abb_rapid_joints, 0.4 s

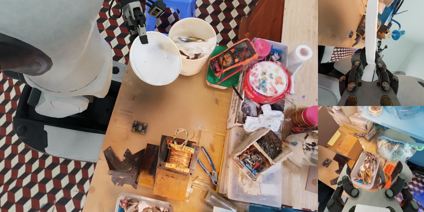R joints -129 -65 130 -103 -63 -49 13, 257 -449 222, 76 31 -57, 38 -93 0, 121. L joints 135 -23 -67 -124 -34 -18 -7, 141 129 261, 47 -79 -41, 48 -16 86, 18. Camera 256 -229 848, -4 25 -97, 99 17 0
T_ROB_R: MoveAbsJ [-129.0,-65.4,130.4,-103.1,-62.5,-48.8,12.5], vmax, fine, tool0;
T_ROB_R: g_MoveTo 120.6;
T_ROB_L: MoveAbsJ [135.3,-23.2,-66.8,-124.4,-33.5,-18.3,-7.1], vmax, fine, tool0;
T_ROB_L: g_MoveTo 18.5;

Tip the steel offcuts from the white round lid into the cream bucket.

T_ROB_L: MoveAbsJ [121.1,-40.6,-54.5,-113.4,-8.7,-5.1,-6.2], vmax, fine, tool0;
T_ROB_L: g_MoveTo 11.2;
